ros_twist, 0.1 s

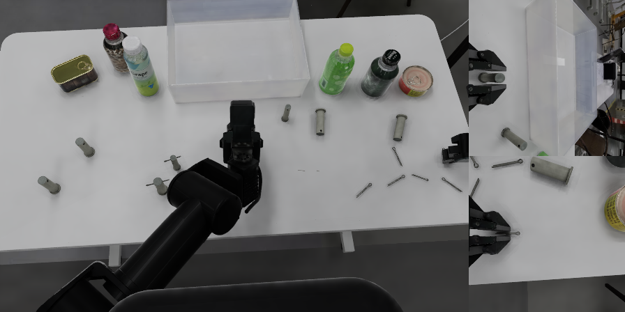R 481 -498 16, 18 0 -98, 2 -100 0, 9. L 545 -4 43, 82 0 -58, 1 -100 1, 21. Camera 143 11 846, 38 0 -93, 1 -100 0

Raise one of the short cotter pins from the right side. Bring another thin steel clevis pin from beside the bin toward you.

right_twist: {linear: {x: -0.001, y: 0.004, z: 0.005}, angular: {x: 0.06, y: 0.04, z: -0.01}}
right_gripper: {position: 0.000}
left_twist: {linear: {x: -0.005, y: 0.001, z: -0.006}, angular: {x: 0.00, y: 0.00, z: 0.00}}
left_gripper: {position: 0.000}
